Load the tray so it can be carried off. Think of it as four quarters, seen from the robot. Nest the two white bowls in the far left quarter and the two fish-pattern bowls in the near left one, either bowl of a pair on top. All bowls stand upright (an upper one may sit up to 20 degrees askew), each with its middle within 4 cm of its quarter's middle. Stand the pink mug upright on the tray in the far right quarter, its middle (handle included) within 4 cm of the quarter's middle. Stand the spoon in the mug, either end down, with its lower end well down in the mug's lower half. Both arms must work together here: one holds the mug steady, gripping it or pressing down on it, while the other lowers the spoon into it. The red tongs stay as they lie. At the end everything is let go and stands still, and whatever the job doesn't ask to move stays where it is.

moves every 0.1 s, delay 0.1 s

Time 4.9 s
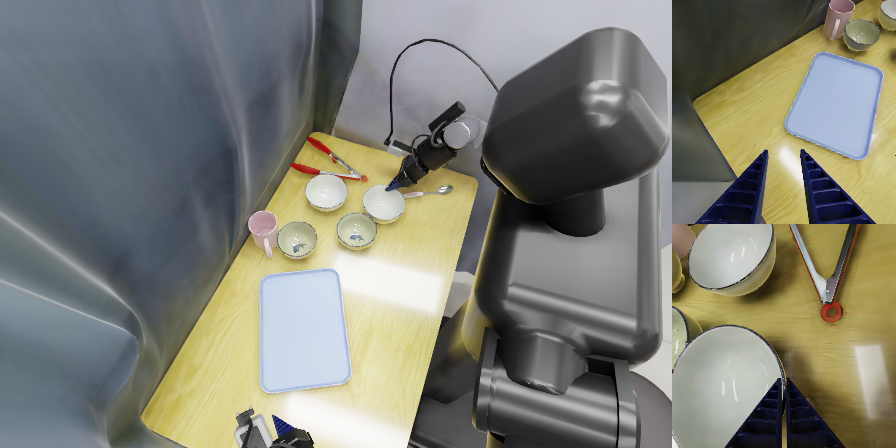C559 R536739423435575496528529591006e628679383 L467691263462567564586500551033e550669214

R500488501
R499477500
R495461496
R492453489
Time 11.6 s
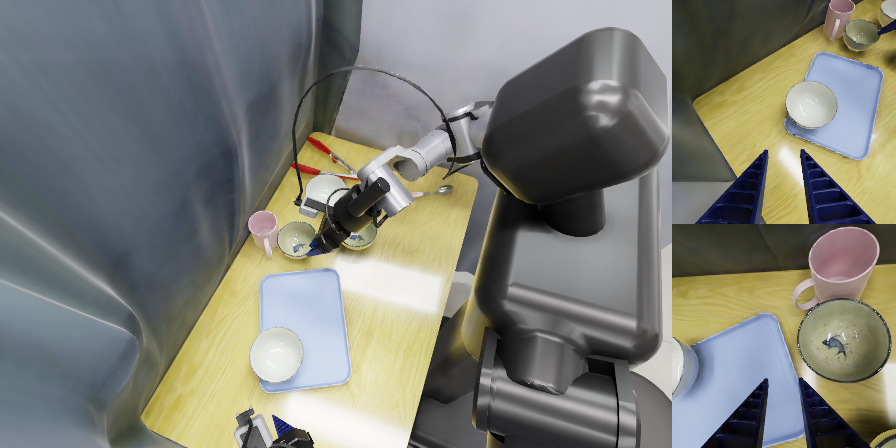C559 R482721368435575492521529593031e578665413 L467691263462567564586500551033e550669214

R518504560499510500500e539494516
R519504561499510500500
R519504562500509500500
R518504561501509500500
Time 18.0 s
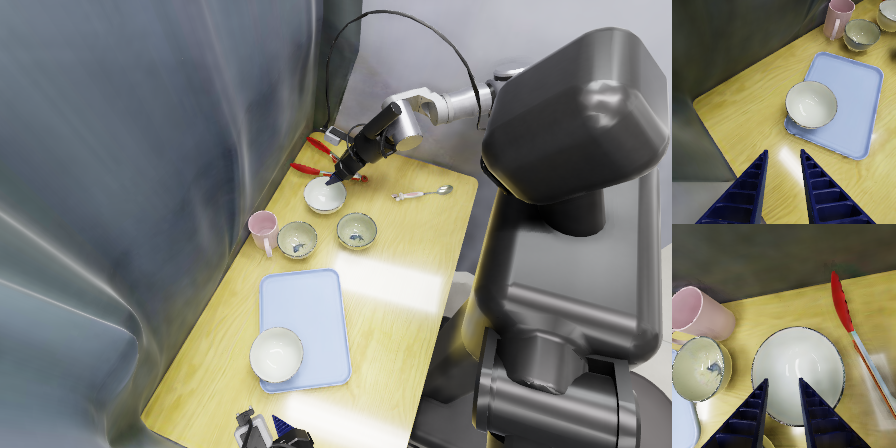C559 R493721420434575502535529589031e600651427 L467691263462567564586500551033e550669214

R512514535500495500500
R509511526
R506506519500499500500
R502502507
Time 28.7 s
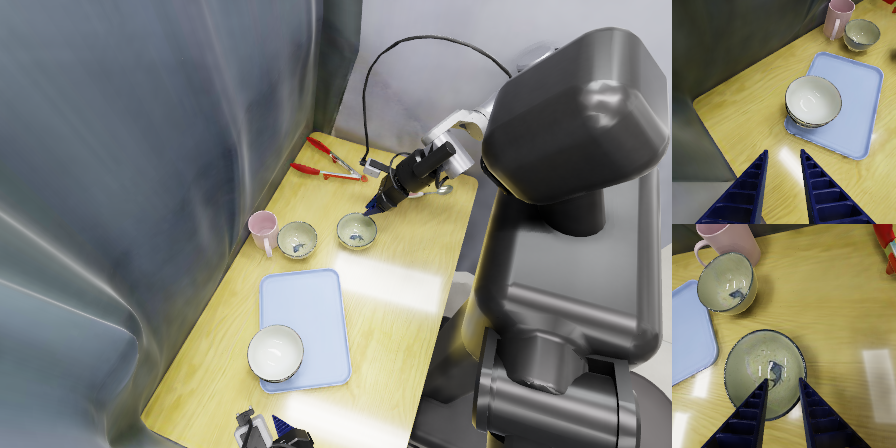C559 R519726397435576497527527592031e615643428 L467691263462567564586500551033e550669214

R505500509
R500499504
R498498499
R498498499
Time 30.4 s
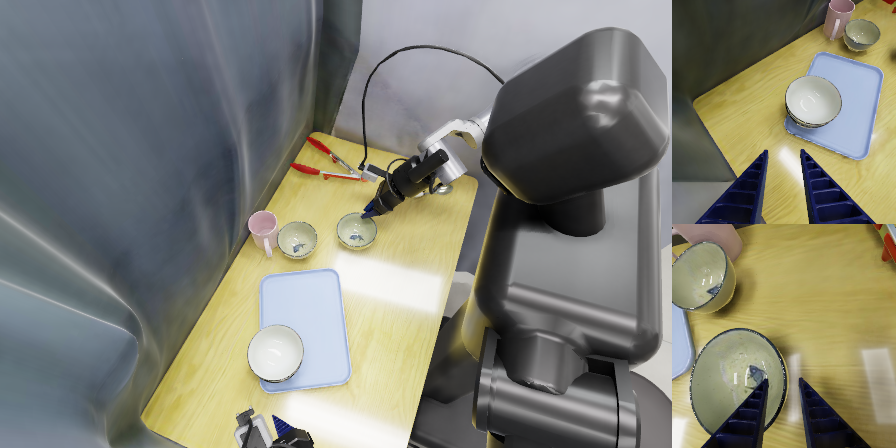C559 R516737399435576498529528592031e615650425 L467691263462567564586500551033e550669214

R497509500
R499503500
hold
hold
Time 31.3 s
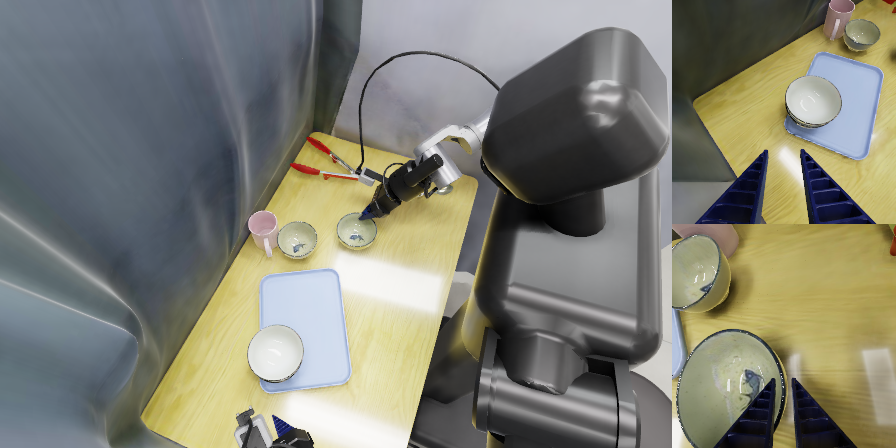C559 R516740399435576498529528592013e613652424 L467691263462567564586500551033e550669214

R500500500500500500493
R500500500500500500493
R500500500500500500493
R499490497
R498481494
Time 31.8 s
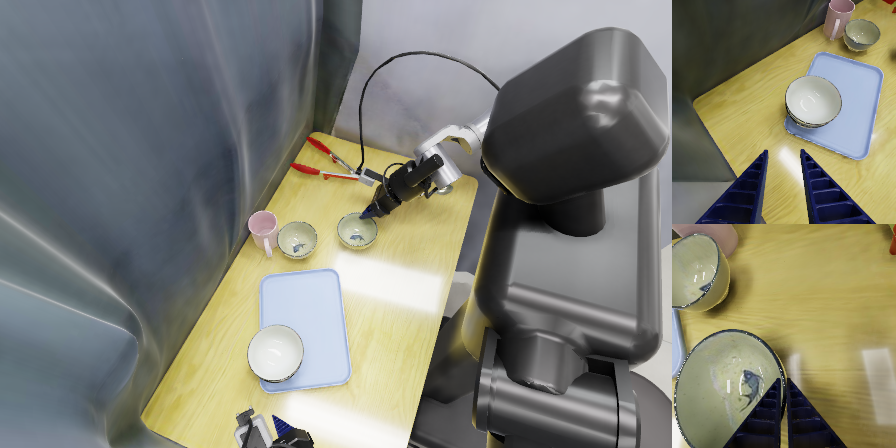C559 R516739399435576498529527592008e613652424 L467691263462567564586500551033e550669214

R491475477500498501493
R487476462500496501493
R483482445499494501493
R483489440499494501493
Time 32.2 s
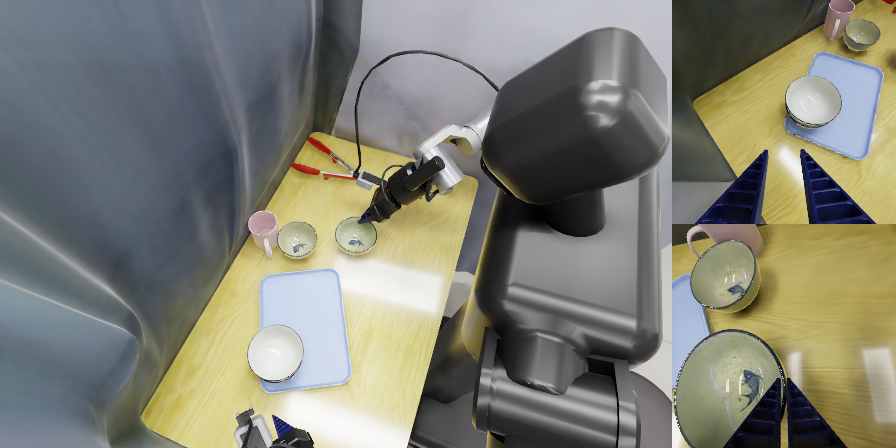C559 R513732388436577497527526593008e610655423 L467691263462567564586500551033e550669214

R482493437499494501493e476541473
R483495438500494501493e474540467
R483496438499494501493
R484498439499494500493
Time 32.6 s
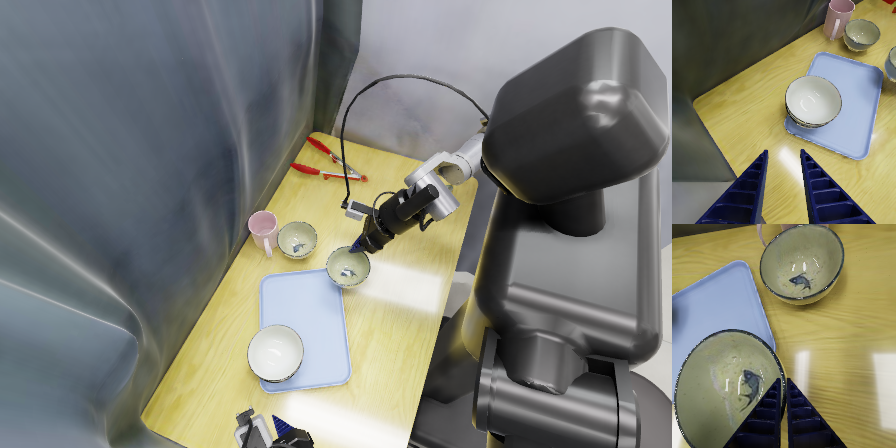C559 R506730363436576491519527595008e599670412 L467691263462567564586500551033e550669214

R484499441500495500493
R483499440500494501493
R484500441500494500493e472519456
R484501442500495500493e474515455
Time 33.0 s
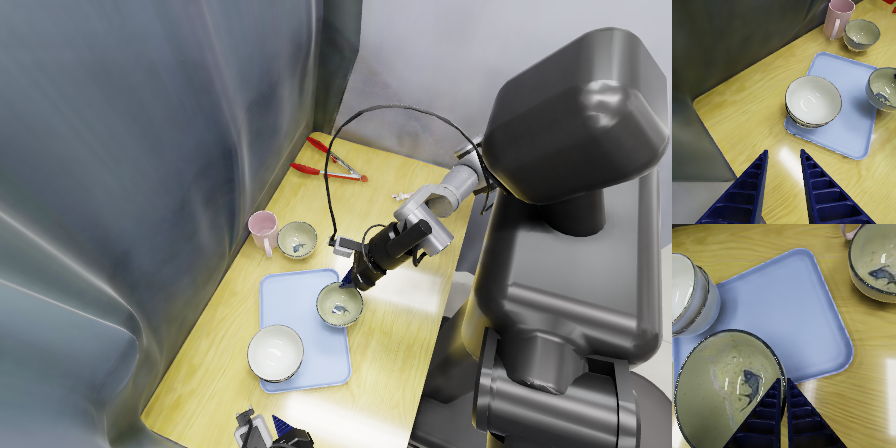C559 R499730338437576486511527596008e585680397 L467691263462567564586500551033e550669214

R487503450499496500493
R489505460500496500493
R492507474
R495508484
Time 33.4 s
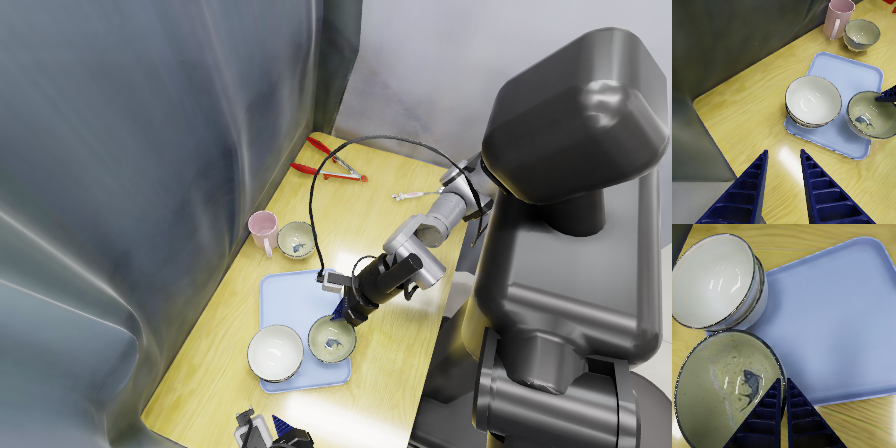C559 R494731319438576482505527596008e577684383 L467691263462567564586500551033e550669214

R498506495
R499501498e494497503
R499498499e495497505
hold
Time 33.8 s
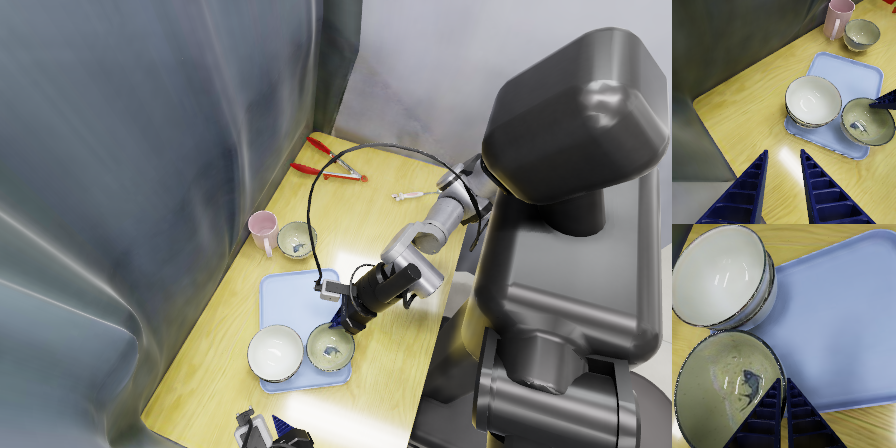C559 R494733317438576482505527596008e575683381 L467691263462567564586500551033e550669214

hold
hold
R500506499
R501514497
R503516498
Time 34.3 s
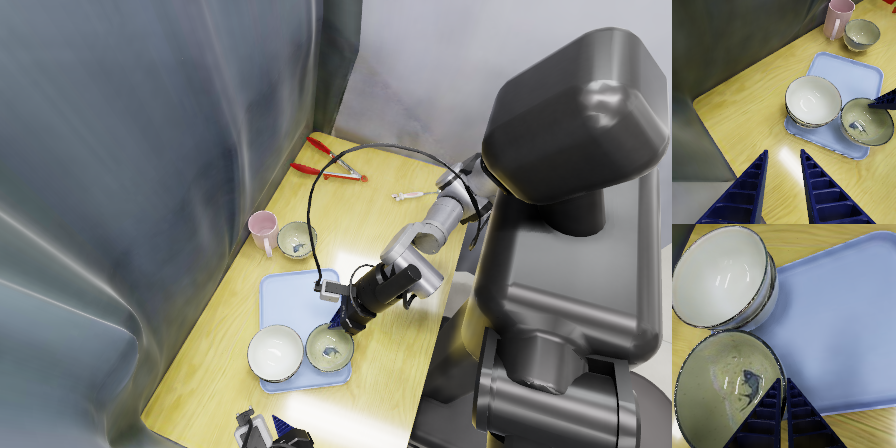C559 R493735316438576482505527596008e575683381 L467691263462567564586500551033e550669214

R502512498
R500505499e495497505
Re494497505
hold
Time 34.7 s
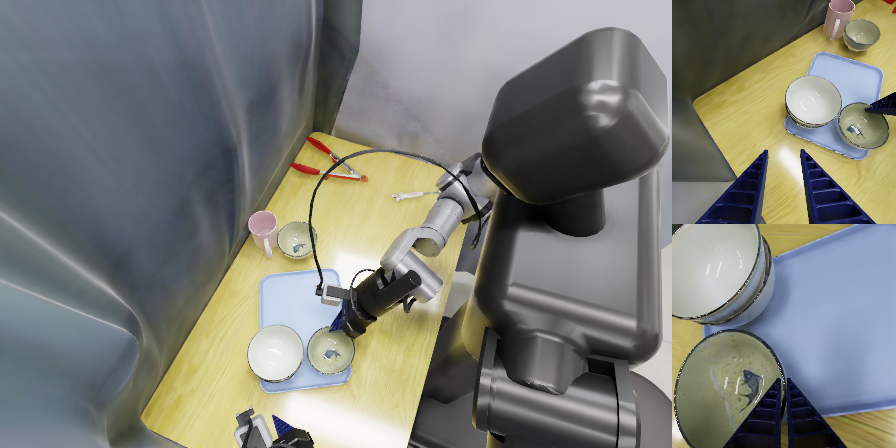C559 R494738316438576481505528596008e575683381 L467691263462567564586500551033e550669214

hold
hold
R500501501500499500525
R500501501500499500525
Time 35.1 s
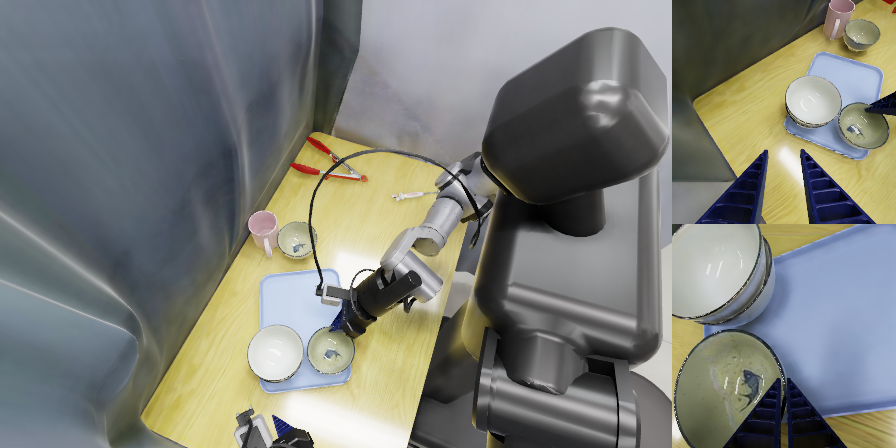C559 R494738316438576481504528596014e574683382 L467691263462567564586500551033e550669214

R500500501501500500518
R501499500
R503490501e494495508
R505481503e493494512
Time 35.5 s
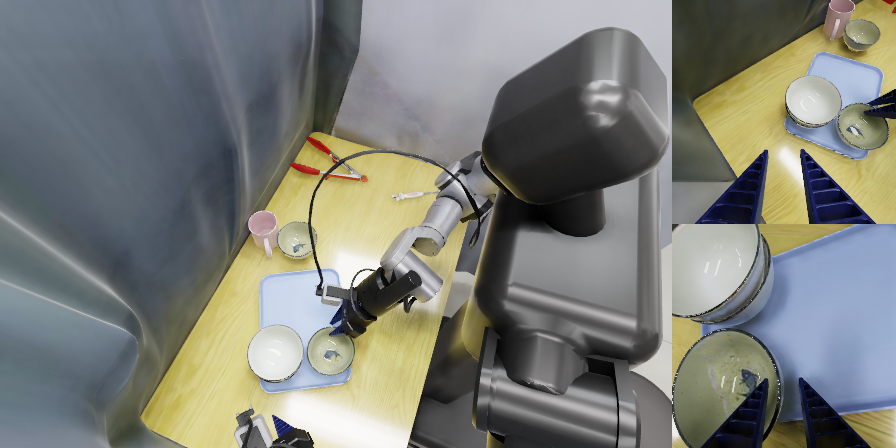C559 R495738316438576482505527596031e574683383 L467691263462567564586500551033e550669214

R505469514
R507463522499501500500
R498466539500504501500
R493473549500505501500
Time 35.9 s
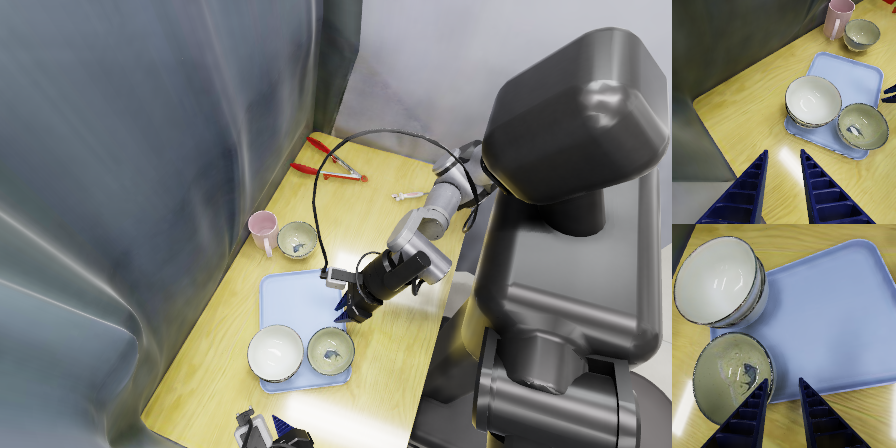C559 R497725325438577482507527596031e574679392 L467691263462567564586500551033e550669214

R487485559500506501500
R484493559500506501500
R483502560500506501500
R482504560500506501500e517490521
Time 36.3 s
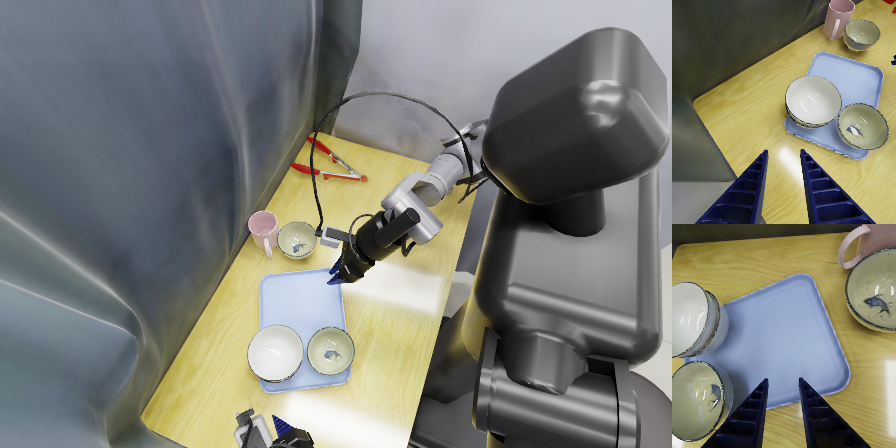C559 R492722346436576486513528595031e578674404 L467691263462567564586500551033e550669214

R483507561501507500500e515491517
R482506561501508500500
R482506561501507500500
R482506559500506500500
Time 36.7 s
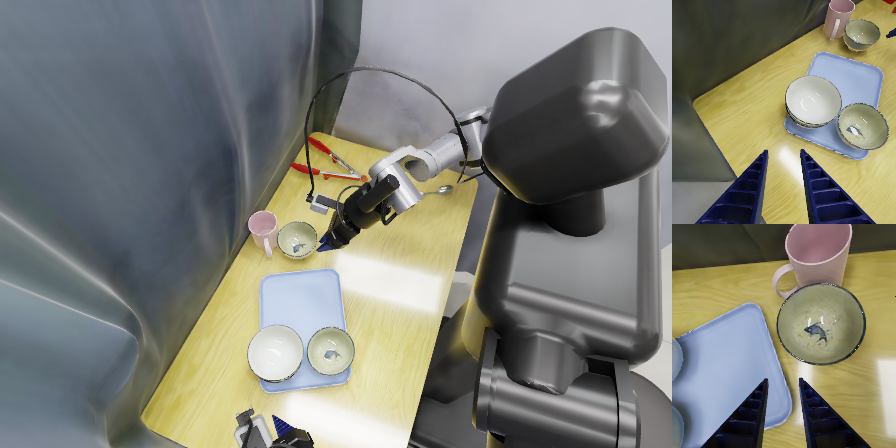C559 R485725370435576492521528594031e583669412 L467691263462567564586500551033e550669214

R484504552501506500500
R487503545501505500500
R491502530500503500500e501498502
R494501523e501500500
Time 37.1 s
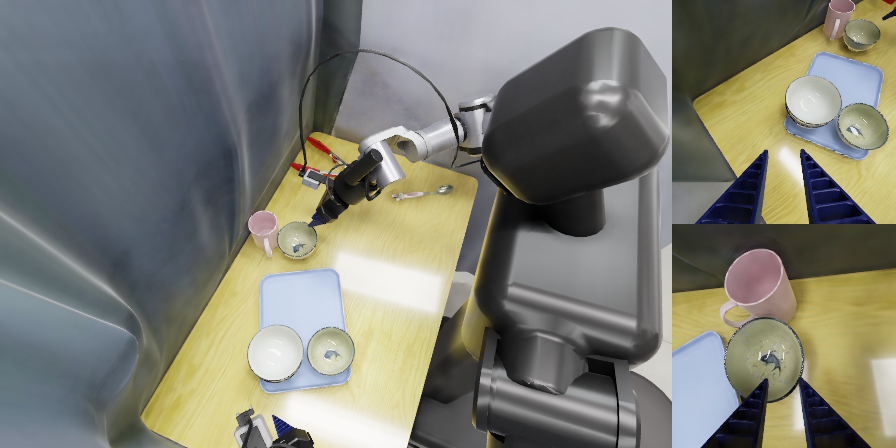C559 R480726389435576497527527592031e584664416 L467691263462567564586500551033e550669214

R497501509
R499500505
R499499502
R499499502
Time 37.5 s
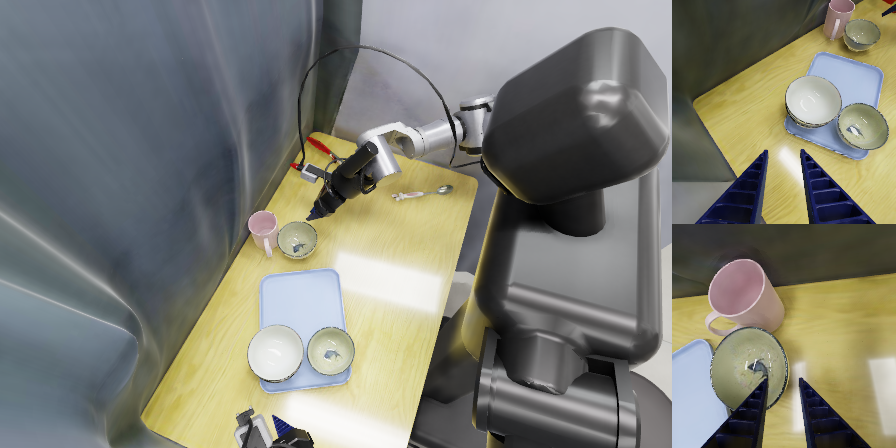C559 R479727393435576497529527592031e584665416 L467691263462567564586500551033e550669214

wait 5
R497508499
R494517498
R492526496
R491529496
R493524497
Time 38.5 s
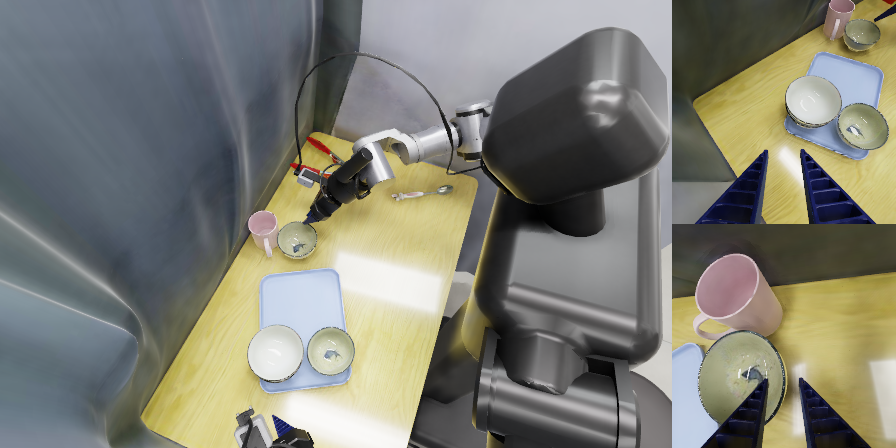C559 R475734393435576498529527592031e582667413 L467691263462567564586500551033e550669214

R496518497
R498509498
R500504497
R500501498
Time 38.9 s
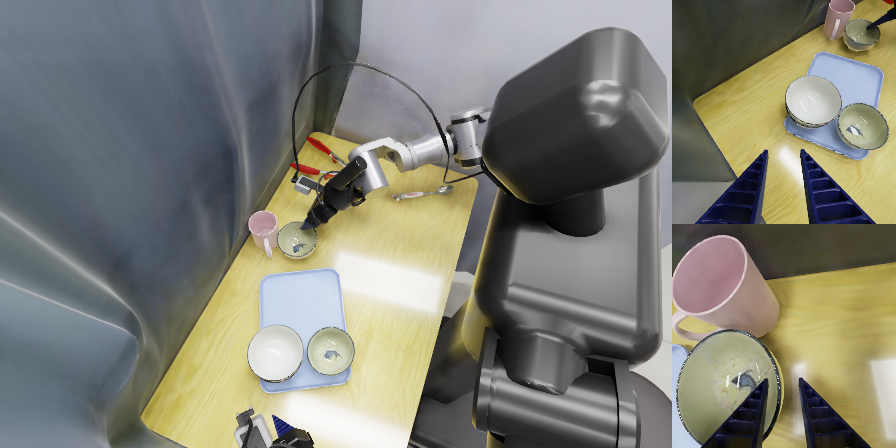C559 R474739392435576498529527592031e579669411 L467691263462567564586500551033e550669214

R500501498
R501501498
R501501497
R501501498
R500501498
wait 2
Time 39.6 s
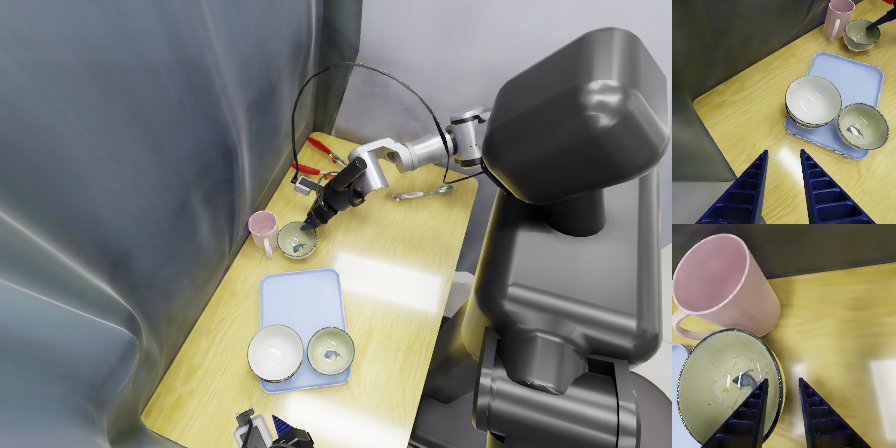C559 R474740392435576498529527592031e579669411 L467691263462567564586500551033e550669214

hold
hold
R500500501500501500468
R500500500500501500468
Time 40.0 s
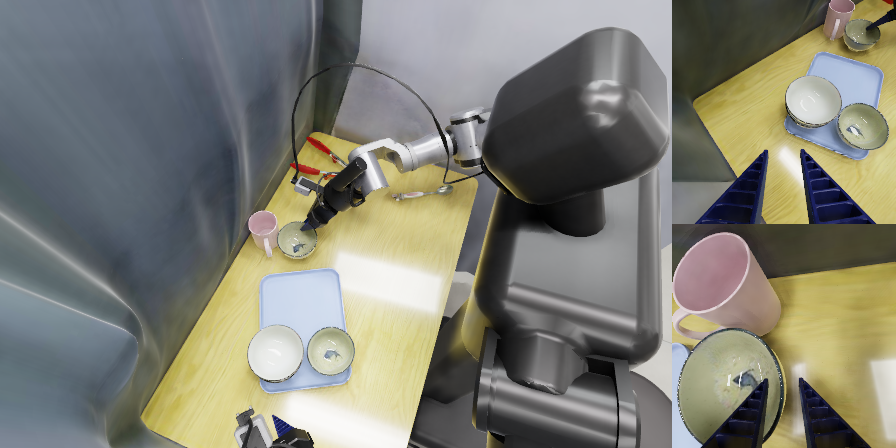C559 R474740392435576498529527592024e579669410 L467691263462567564586500551033e550669214

R501500500500500500483
R501500500500500500493
R500500500500500500493
R500500500500500500493
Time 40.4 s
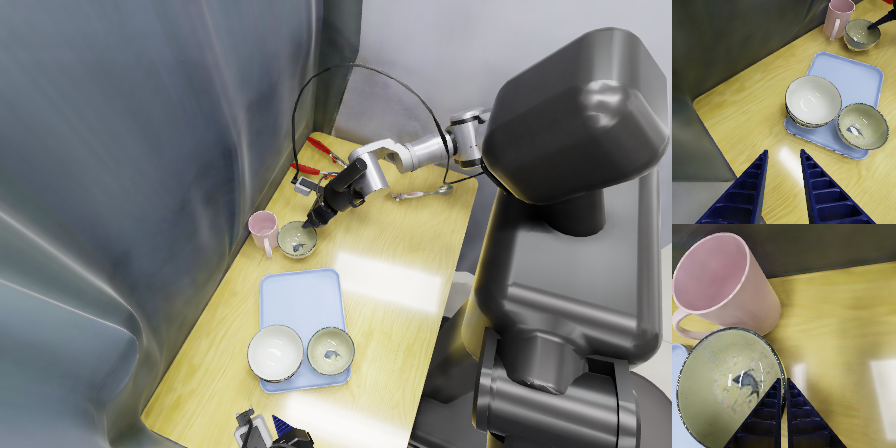C559 R474740392435576498529527592007e579669411 L467691263462567564586500551033e550669214

R501490498
R501480495
R501471480500496501493
R503469467500494502493
R507472453500492502493
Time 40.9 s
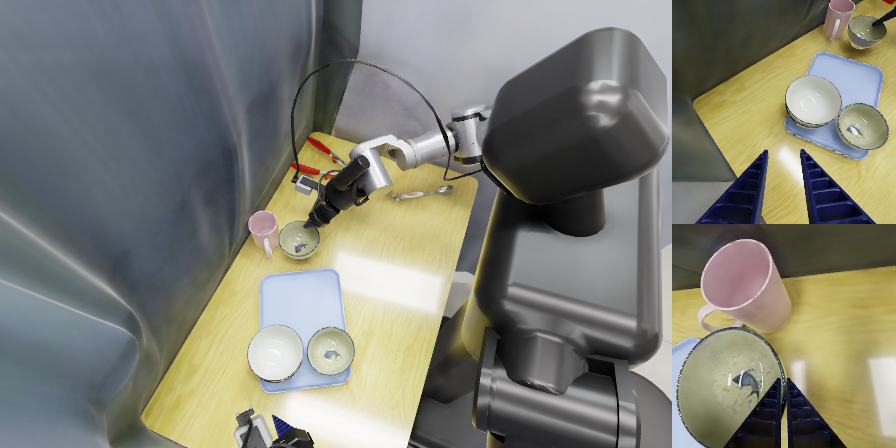C559 R476733387436577496527527593007e580668411 L467691263462567564586500551033e550669214

R511477445500490501493
R512480439499489501493
R511481439499489501493
R511484439500489501493e489512480
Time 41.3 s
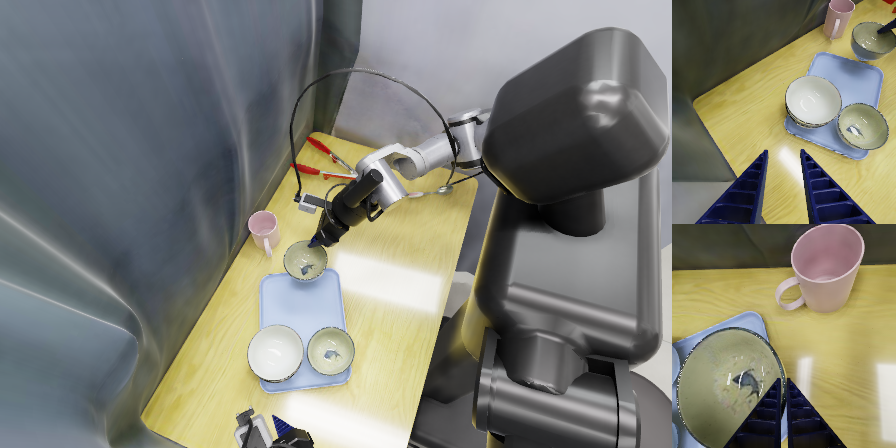C559 R481724365437577488514527595007e578670409 L467691263462567564586500551033e550669214

R511484440500489501493e487513476
R513485439499489500493
R512484440499489501493
R511486440499490501493
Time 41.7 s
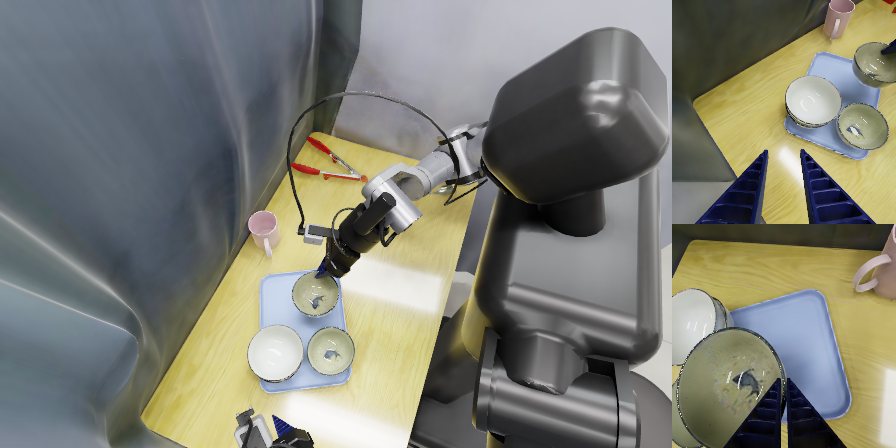C559 R486719341440577478500527596007e572674400 L467691263462567564586500551033e550669214

R512490441500490501493
R510499450500491501493
R509507460500493501493
R505513478500496500493
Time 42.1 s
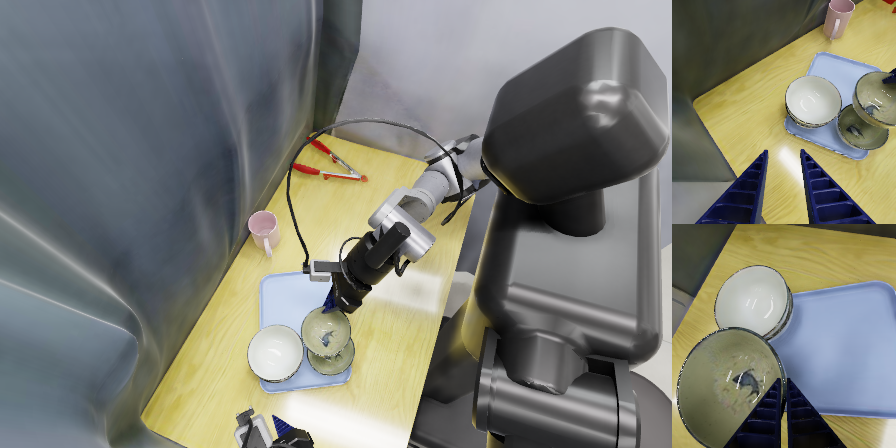C559 R491718317442576470486527595007e566676390 L467691263462567564586500551033e550669214

R502513489
R499509499
R500502498
R499498498
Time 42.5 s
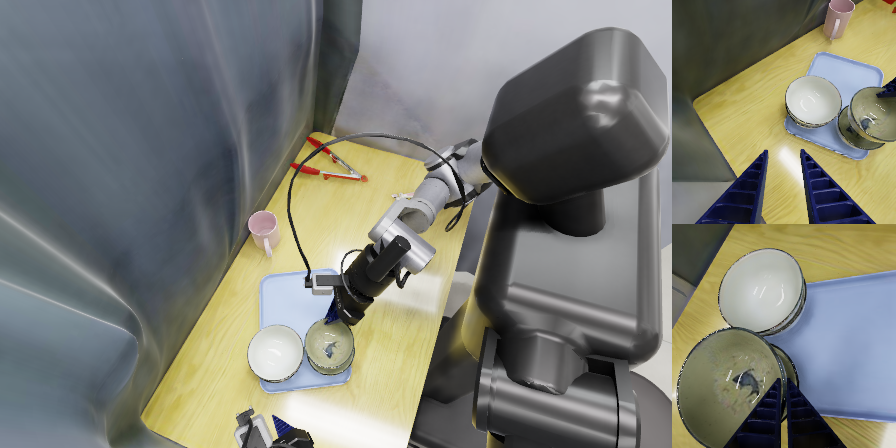C559 R492721315443576469485527595007e566677388 L467691263462567564586500551033e550669214

R499498498
R499499498
R499499498
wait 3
R500509500
R500519500
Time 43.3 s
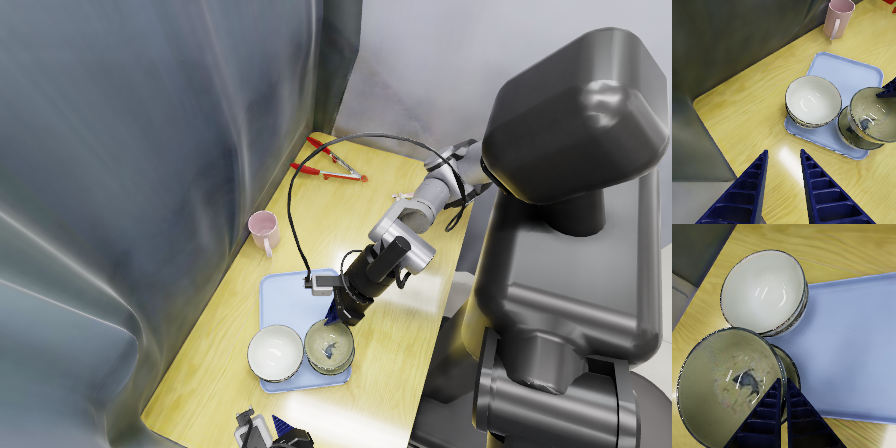C559 R491722314443575468484528595007e567678388 L467691263462567564586500551033e550669214

R502525501
R502523502
R502517502
R501513501
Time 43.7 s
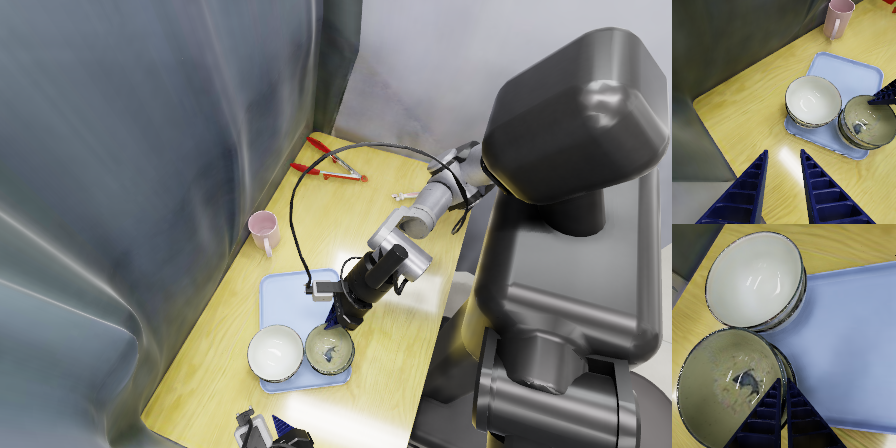C559 R491729314443576468484528595007e569679387 L467691263462567564586500551033e550669214

R500507501
R501503501e497497503
Re497497504
hold
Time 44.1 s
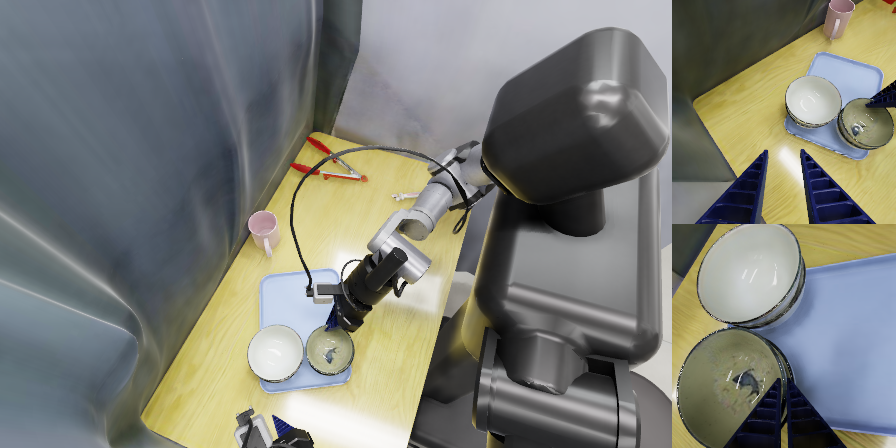C559 R491732314443576469484527595007e569679388 L467691263462567564586500551033e550669214

hold
hold
R500500501500500500525
R500500501500500500525
R500499501500500500518
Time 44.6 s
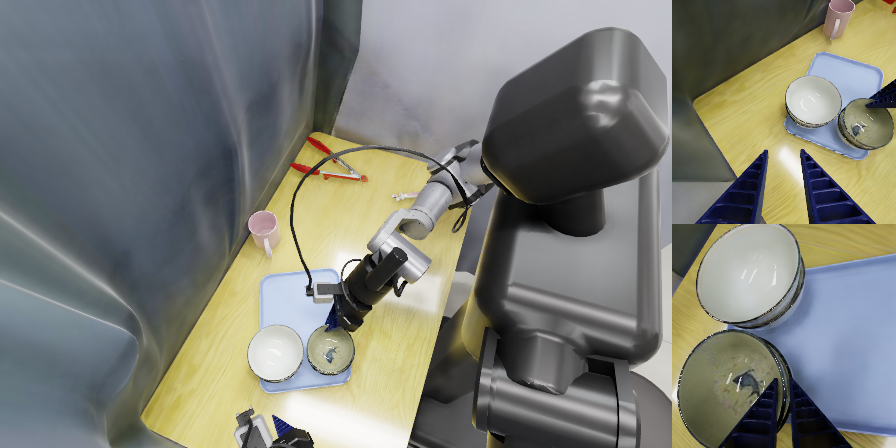C559 R491732314443576469484527595021e569679388 L467691263462567564586500551033e550669214

hold
R503489504
R505479507
R501466518501502501500
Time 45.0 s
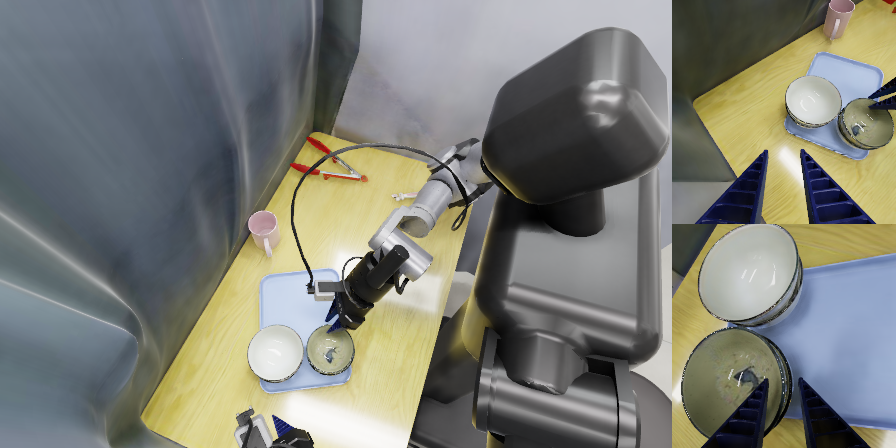C559 R493729316443576469484527595031e569678390 L467691263462567564586500551033e550669214

R498459529502504502500
R485465544504507503500
R476475553505508504500
R470489559506510504500
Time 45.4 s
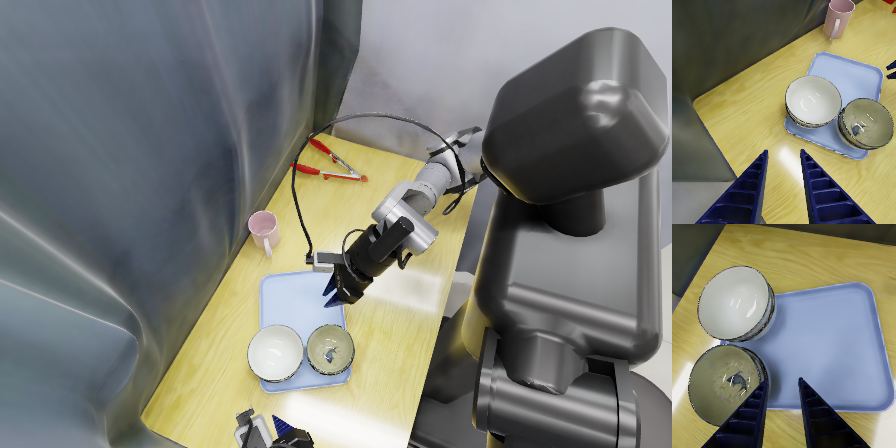C559 R489716330440576476491523597031e567674397 L467691263462567564586500551033e550669214

R467497559507511504500
R465503559507511503500
R465504559507510503500
R465505560507511503500
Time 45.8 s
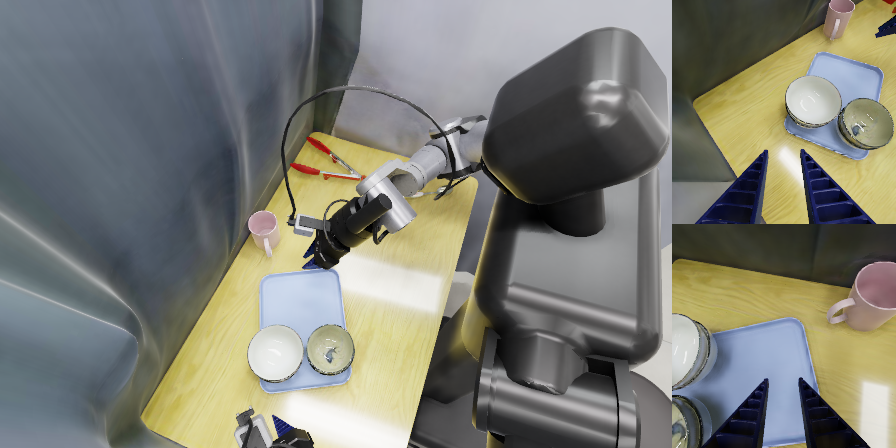C559 R474715357433574495506513599031e567669403 L467691263462567564586500551033e550669214

R465505560507511503500e497498500
R466505559506511503500e496499498
R467506557505511503500
R470504551506509503500
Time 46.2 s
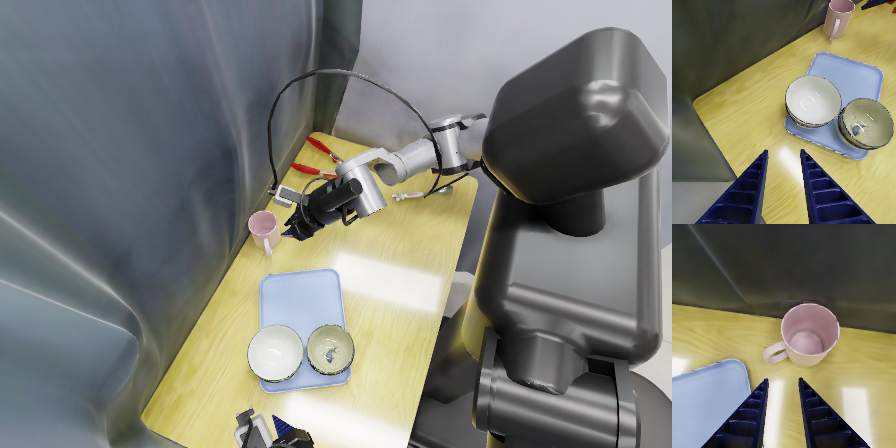C559 R462717378430571510519506598031e565668404 L467691263462567564586500551033e550669214

R475503544505508503500
R482503530503506502500
R488503522503504501500
R494501509
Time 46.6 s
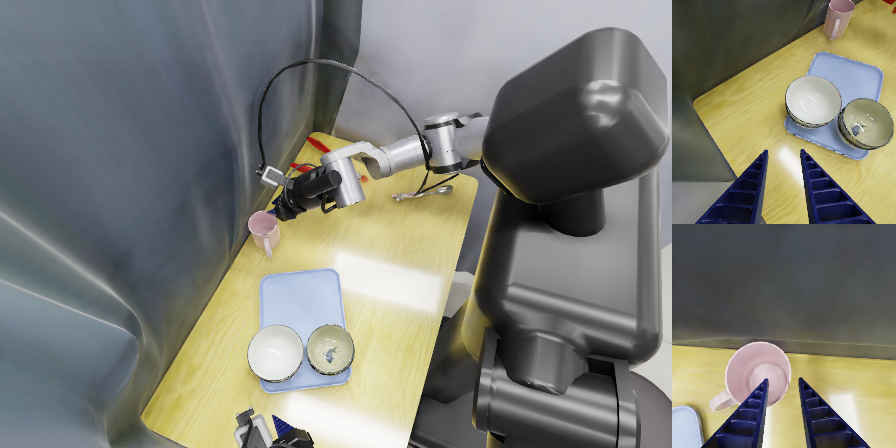C559 R453718394429567521529500596031e562665403 L467691263462567564586500551033e550669214

R498501503
hold
hold
hold
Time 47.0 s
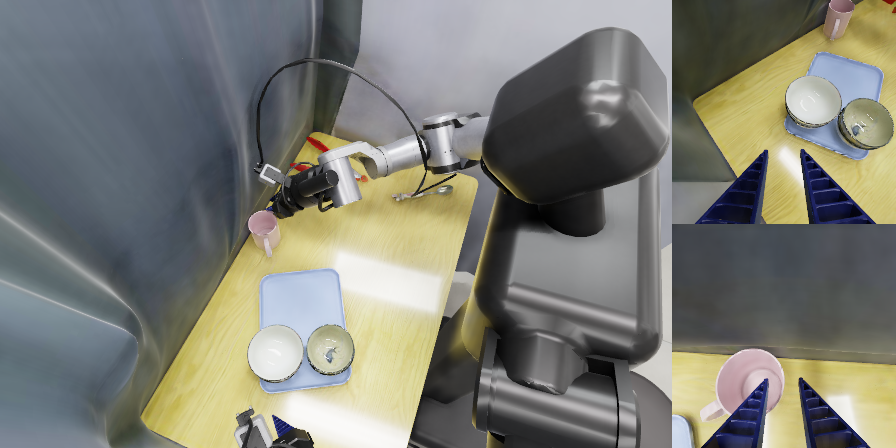C559 R452718396429567523530499595031e561665402 L467691263462567564586500551033e550669214

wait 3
R497508501
R495517502
R494526503
R493530503
R495525503
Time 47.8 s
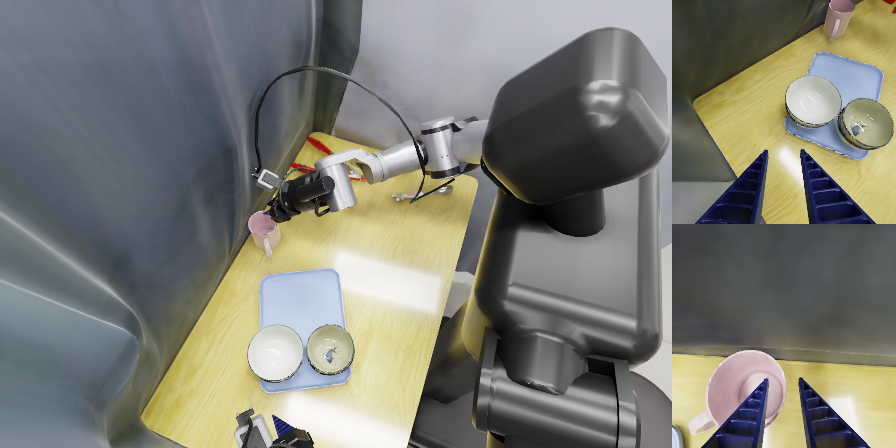C559 R448727396429566522530500595031e559666399 L467691263462567564586500551033e550669214

R497518503
R499509501
R501503500
hold
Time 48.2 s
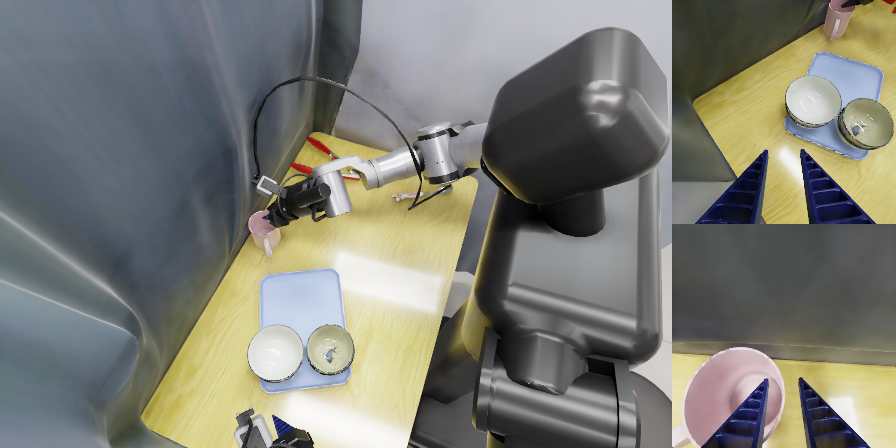C559 R447731397429567523530499595031e558667397 L467691263462567564586500551033e550669214

hold
R501501500500500499469
R501501500500500499469
R500500500500500500483
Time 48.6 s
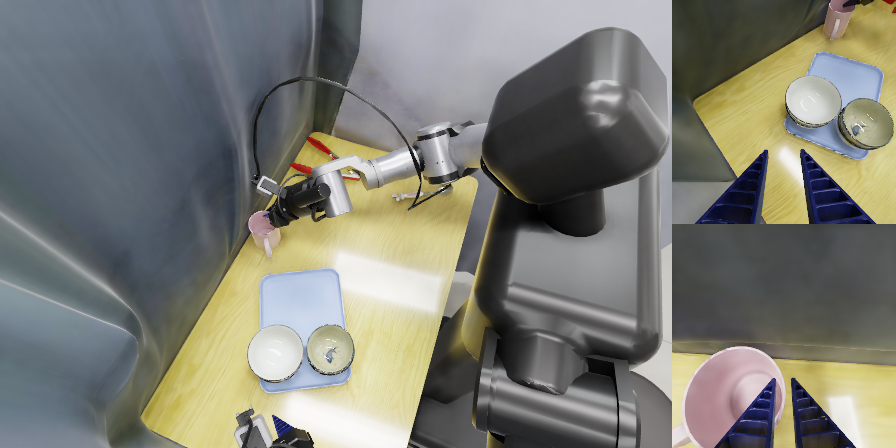C559 R447731397429567523530499595012e558667397 L467691263462567564586500551033e550669214

R501501500500500500493
R501501500500500500494
R501501500500500500494
R501491497
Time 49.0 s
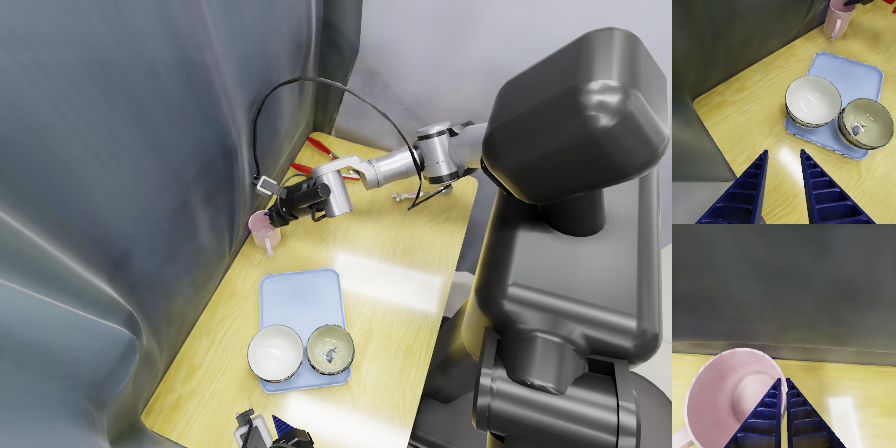C559 R447731397429567523530499595007e558667397 L467691263462567564586500551033e550669214

R502481494499498499494
R502475475499492500494
R503473460500487502494
R507483443500482501494
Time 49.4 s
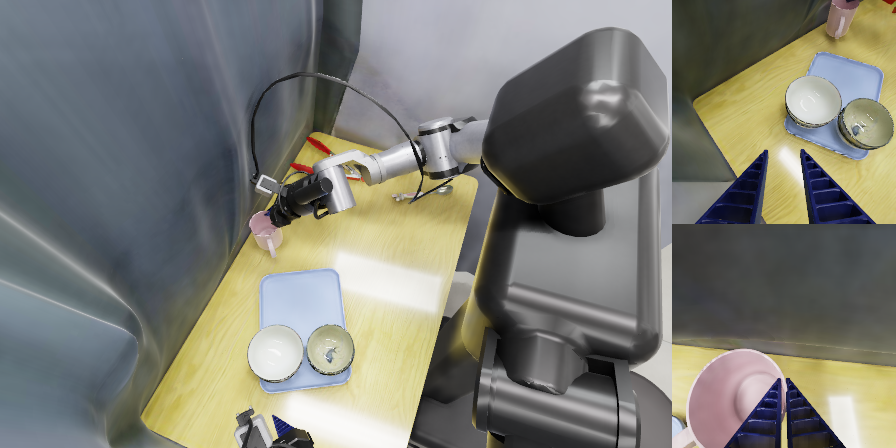C559 R449724390428568517523500597007e559666399 L467691263462567564586500551033e550669214

R511491439500481500494
R511496437500480501494
R511498438500480501494e502508492
R510501445499483500494e500508489
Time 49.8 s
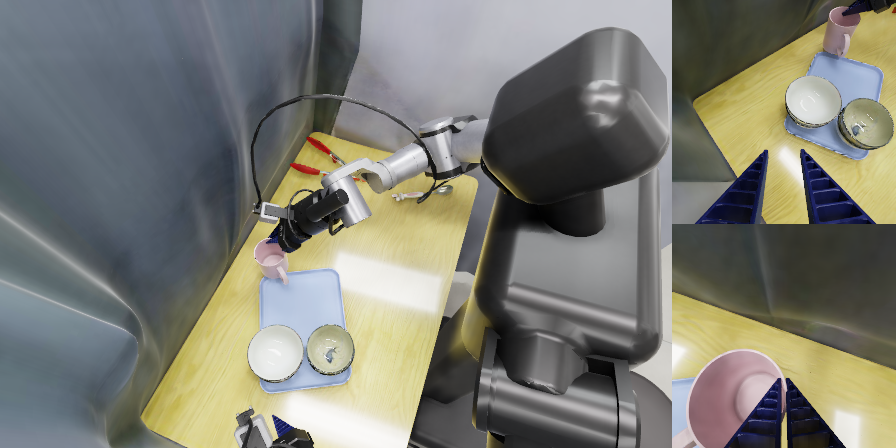C559 R453721366426567497495499600007e560667400 L467691263462567564586500551033e550669214

R508502452499486500494
R504505470500491501494
R502506480499494501494
R500505493
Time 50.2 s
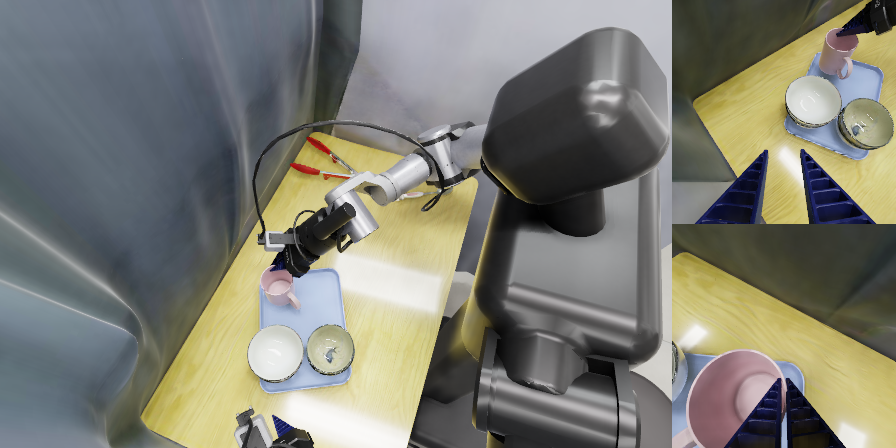C559 R456723349428567484478500598007e560669396 L467691263462567564586500551033e550669214

R500501498
R499498499
R499498499
R499498499
R499498499
R499498499
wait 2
R498506501
R497514503
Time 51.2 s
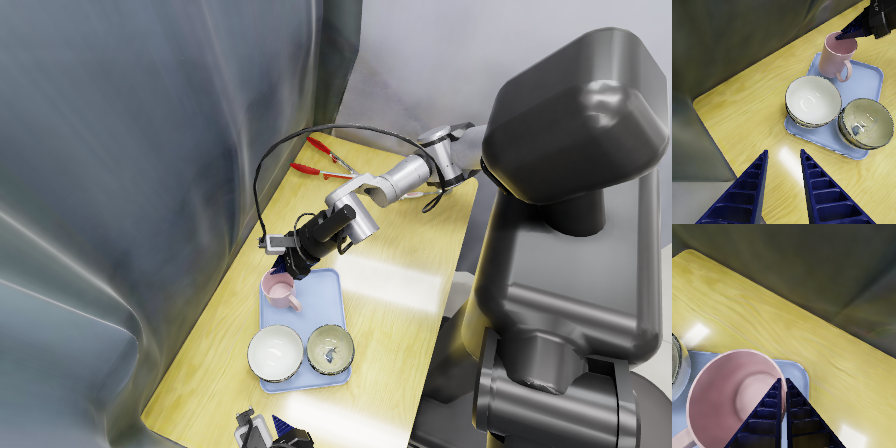C559 R456725348428567482476500597007e560670396 L467691263462567564586500551033e550669214

R500517504
R502514502
R501507500
R501504501
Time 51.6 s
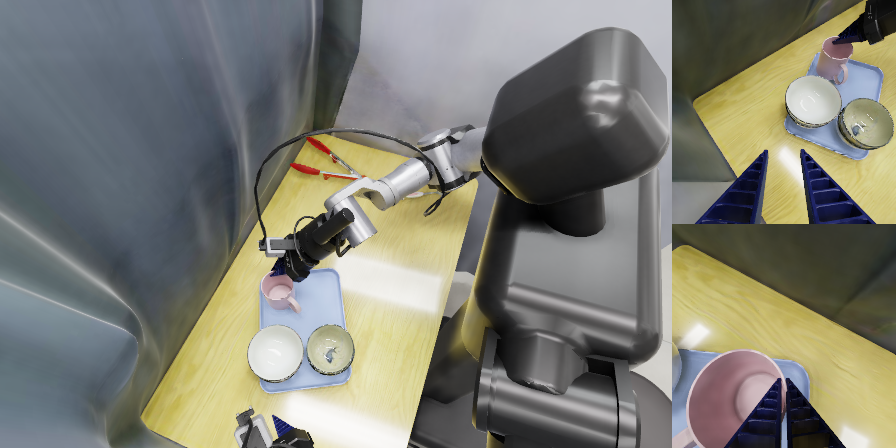C559 R456729349428567482477500597007e560670395 L467691263462567564586500551033e550669214

R501502500
R501502500
R501502500
R500502501
R500502501
R501502501
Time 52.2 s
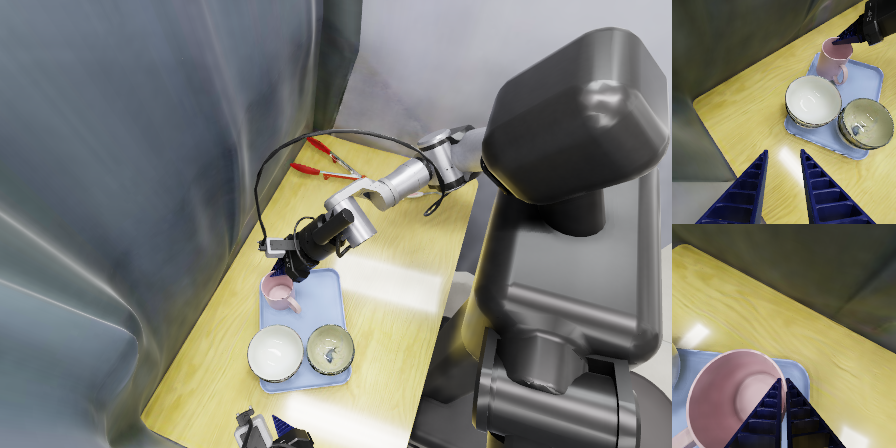C559 R456729349428567482476500597007e560671394 L467691263462567564586500551033e550669214

R501502501
R501501501501500500536
R501501501501500500536
R501500500500501500527
R500498499500501500507
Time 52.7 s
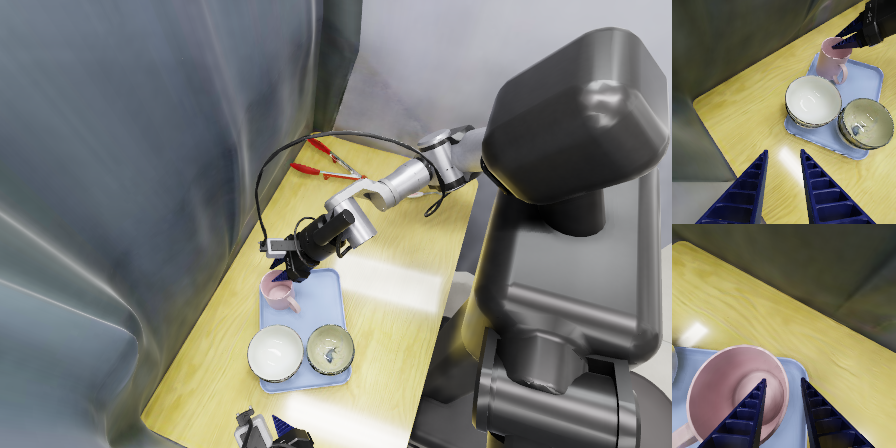C559 R456730349428567483477499597038e561671395 L467691263462567564586500551033e550669214

R503487500
R506476502
R516465510500500498500
R526460515501500496500
